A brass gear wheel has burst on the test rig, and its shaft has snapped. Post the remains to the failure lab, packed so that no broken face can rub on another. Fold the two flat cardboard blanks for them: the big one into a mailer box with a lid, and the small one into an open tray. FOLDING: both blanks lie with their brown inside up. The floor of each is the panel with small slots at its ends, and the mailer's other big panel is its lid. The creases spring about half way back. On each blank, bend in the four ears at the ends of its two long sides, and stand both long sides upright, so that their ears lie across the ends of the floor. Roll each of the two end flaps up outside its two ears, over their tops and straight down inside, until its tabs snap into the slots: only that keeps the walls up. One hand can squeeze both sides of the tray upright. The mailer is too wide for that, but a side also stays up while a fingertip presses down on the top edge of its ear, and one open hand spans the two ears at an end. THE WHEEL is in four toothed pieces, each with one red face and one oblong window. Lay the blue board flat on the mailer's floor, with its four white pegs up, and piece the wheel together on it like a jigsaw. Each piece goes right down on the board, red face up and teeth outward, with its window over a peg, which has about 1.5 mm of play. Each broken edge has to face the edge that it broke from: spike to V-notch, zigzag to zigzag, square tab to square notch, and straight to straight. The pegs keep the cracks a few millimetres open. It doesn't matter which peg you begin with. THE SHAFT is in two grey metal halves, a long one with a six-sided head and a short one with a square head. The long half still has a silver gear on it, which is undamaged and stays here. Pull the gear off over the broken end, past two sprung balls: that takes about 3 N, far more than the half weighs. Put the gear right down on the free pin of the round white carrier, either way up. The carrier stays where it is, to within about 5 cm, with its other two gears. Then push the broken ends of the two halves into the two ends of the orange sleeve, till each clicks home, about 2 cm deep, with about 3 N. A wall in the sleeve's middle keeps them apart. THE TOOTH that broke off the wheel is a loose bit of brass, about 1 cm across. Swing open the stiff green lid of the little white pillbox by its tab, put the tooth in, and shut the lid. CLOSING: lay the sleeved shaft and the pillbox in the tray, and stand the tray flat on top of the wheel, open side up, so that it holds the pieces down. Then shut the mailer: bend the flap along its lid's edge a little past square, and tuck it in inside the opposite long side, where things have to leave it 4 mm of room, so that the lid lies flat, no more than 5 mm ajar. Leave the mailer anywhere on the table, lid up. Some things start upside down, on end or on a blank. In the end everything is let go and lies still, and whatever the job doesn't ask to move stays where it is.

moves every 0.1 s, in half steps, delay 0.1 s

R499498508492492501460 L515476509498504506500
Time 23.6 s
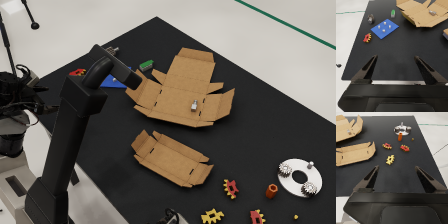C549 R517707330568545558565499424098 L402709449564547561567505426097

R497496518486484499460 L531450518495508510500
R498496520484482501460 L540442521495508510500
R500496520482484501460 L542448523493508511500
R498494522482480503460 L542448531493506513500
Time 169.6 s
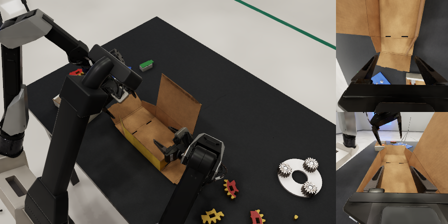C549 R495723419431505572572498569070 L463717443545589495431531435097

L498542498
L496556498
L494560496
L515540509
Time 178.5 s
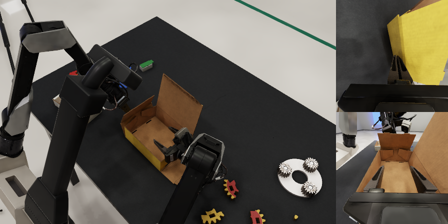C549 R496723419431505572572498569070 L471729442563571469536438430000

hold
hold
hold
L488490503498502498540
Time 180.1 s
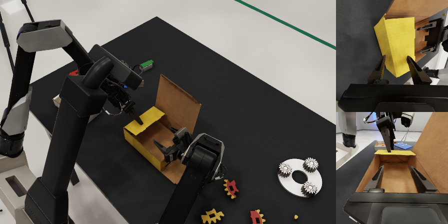C549 R495723419431505572572497569070 L476725434559577478542446427054

L508524495524490524500
L506526498524490524500
L504528500522490522500
L504526500515492517500
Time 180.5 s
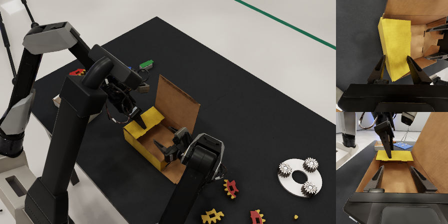C549 R495723419431505573572498569070 L477728433548588495555466424054

L502526500513494515500
L502526500513494515500
L502528500515494515500
L500528500513496513500
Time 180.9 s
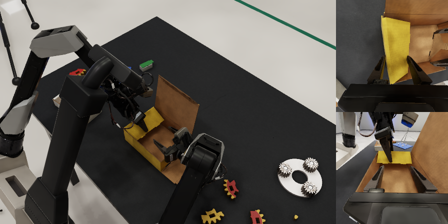C549 R495723419431505573573498569070 L478730433540591506561478424054

L500520500509498509500
L498514502504498506500
L498510502
L498510502
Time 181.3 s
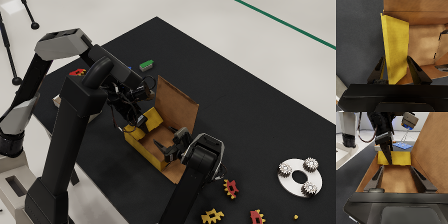C549 R495723419431505573573498569070 L478732433536593510563484424054

L498510502
L498510502
L500506502
L500504502
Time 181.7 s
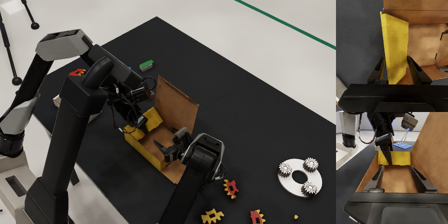C549 R495723419431505573573498569070 L478733433535593511563485424054

hold
hold
hold
L497510510504498504460
L497518516507496508460
